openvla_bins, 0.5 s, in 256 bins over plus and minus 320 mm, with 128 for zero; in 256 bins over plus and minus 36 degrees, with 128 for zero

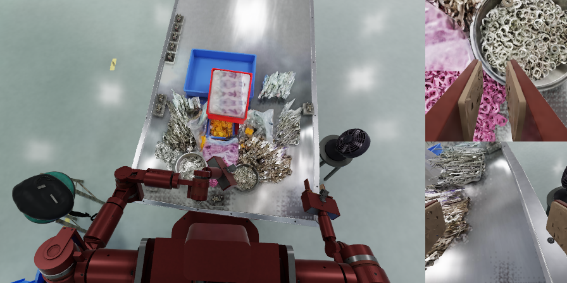R 448 191 1089, 6 -69 72, 93 31 22, 74. L 84 143 1123, 44 11 89, 49 80 -34, 15. Camera 1167, -1 -37 -93

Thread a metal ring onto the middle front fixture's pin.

128 128 128 128 128 128 255 161 133 115 146 137 109 52
